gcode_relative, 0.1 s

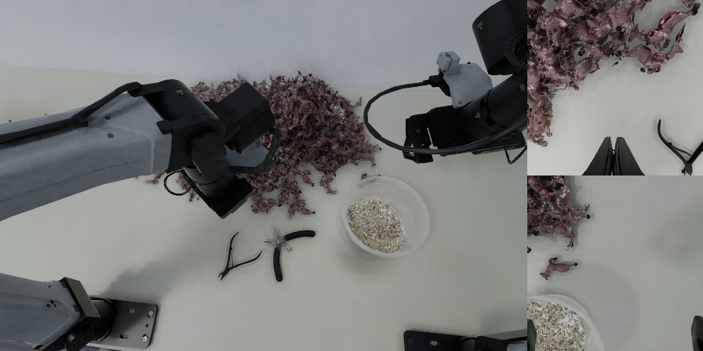R 309 -239 138, 20 4 -98, 23 -97 1, 97. L 219 104 69, 1 -1 -100, -68 -74 0, 4. Camera 60 -1 548, 40 8 -91, 9 -99 -5

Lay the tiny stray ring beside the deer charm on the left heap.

T1 G91 G1 X0.0 Y0.0 Z0.0 A0.0 B0.0 C0.0 S97.9
T2 G91 G1 X0.0 Y0.0 Z0.0 A0.0 B0.0 C0.0 S0.0
